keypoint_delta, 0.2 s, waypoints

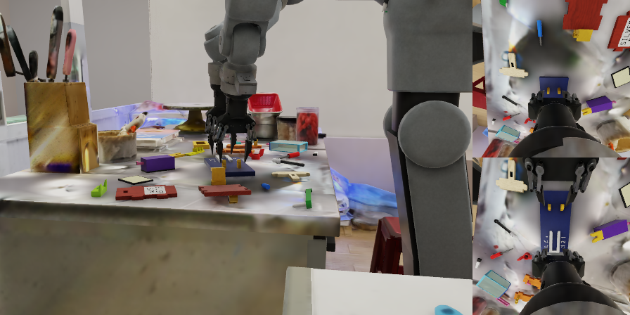R -39 202 1230, -3 99 14, -98 0 -20, 51. L -7 201 1092, -7 94 33, -98 0 -20, 60. Camera 236, 0 18 98, 100 0 0

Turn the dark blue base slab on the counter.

R501507500496499498505500500 L498504502503500501494501499
